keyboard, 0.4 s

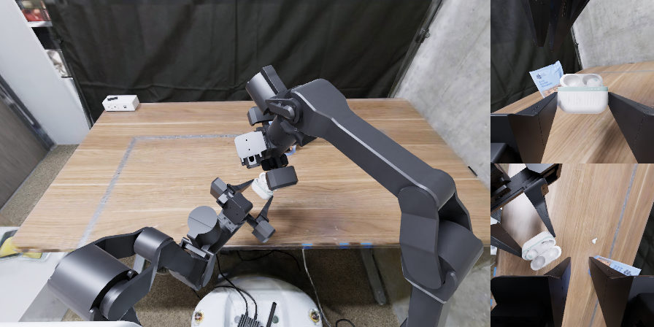R 38 407 408, -21 88 43, -25 -47 85, 23. L 30 486 364, 66 -5 75, 73 28 -62, 56. Camera 631, -1 73 69, 100 1 0

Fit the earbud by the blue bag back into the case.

R> a25 r26 w42 i1 e21 j17 z5 L> x40
